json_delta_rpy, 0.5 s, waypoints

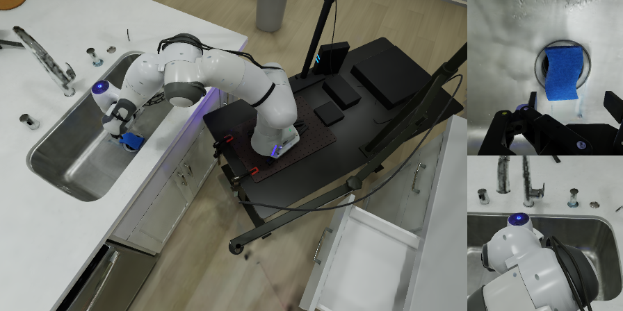R 547 -403 88, 4 -7 -100, 80 61 -1, 88. Camera 414 448 1230, -21 -38 -90, -88 48 0

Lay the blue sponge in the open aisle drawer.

{"arm": {"position": {"x": 2.5, "y": -1.0, "z": -96.9}, "rotation": {"roll": -0.4, "pitch": -0.3, "yaw": -0.3}}}
